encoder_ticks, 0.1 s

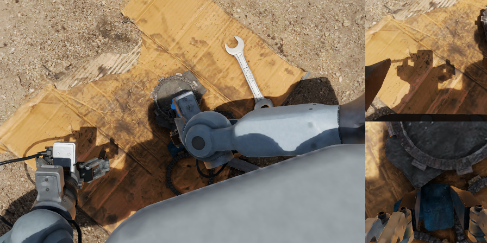R joints -35 63 -58 84 95 -14 52, 319 -47 15, 25 8 -97, 13 -99 -5, 37. L joints 55 -25 41 -116 -62 6 -37, 326 186 180, 61 -21 -76, -33 -94 0, 101. Camera 97 29 1208, 20 -7 -98, -31 -95 0
1655,2763,1392,3000,3132,1884,2638,37,2671,1762,2518,727,1345,2115,1624,101

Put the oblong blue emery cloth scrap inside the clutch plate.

1652,2755,1390,3012,3131,1887,2641,19,2671,1762,2518,727,1345,2115,1624,101
